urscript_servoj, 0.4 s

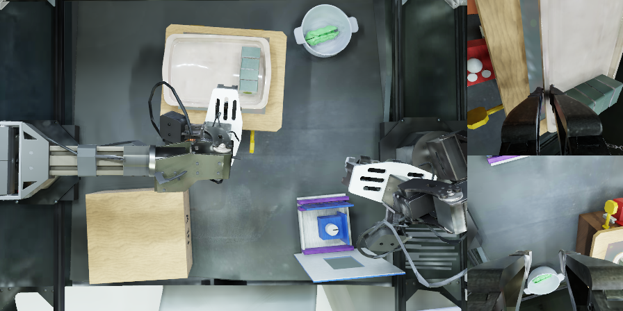R joints 20 -30 29 -18 85 -59, -10 -237 246, 26 19 -95, 13 97 23, 28. L joints 0 21 -10 -149 -79 -2, 108 2 179, 51 -5 -86, 85 -6 51, 4. Camera -10 6 886, 3 -2 -100, -1 -100 2
servoj([0.3425, -0.5222, 0.5138, -0.3125, 1.4798, -1.0303]) # right
rq_move(145) # right
servoj([-0.0036, 0.3670, -0.1685, -2.5976, -1.3730, -0.0427]) # left
rq_move(239) # left

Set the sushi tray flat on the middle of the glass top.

servoj([-0.0136, 0.3789, -0.1832, -2.5959, -1.3531, -0.0367]) # left
rq_move(255) # left
